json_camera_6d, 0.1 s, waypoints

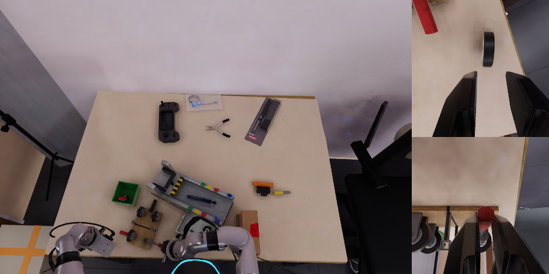R -159 412 981, -55 25 80, -28 84 -46, 12. L -385 383 947, 1 50 87, -45 78 -44, 27. Camera 1099, -1 -48 -88
{"right": {"position": [-0.159, 0.412, 0.981], "rotation": [0.784, 0.477, 0.397, -0.281, 0.843, -0.458], "gripper": 0.012}, "left": {"position": [-0.385, 0.383, 0.947], "rotation": [0.893, 0.388, -0.230, -0.451, 0.776, -0.440], "gripper": 0.027}}

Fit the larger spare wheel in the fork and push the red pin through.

{"right": {"position": [-0.159, 0.411, 0.981], "rotation": [0.780, 0.486, 0.395, -0.290, 0.839, -0.460], "gripper": 0.000}, "left": {"position": [-0.390, 0.397, 0.981], "rotation": [0.891, 0.393, -0.226, -0.453, 0.771, -0.447], "gripper": 0.028}}
